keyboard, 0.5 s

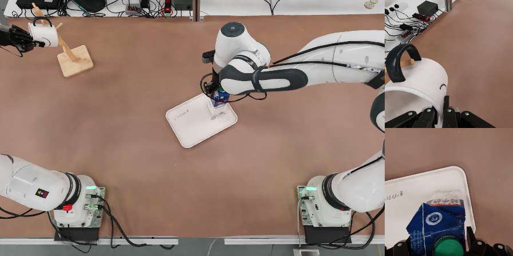R 105 880 496, 1 100 -2, 94 0 33, 71. L -628 744 654, 54 76 37, 54 4 -84, 10. Camera 1047, -1 94 35, 100 1 0

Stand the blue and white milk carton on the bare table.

R> d1 r11 w1 x50 L> a2 f13 w11 x10
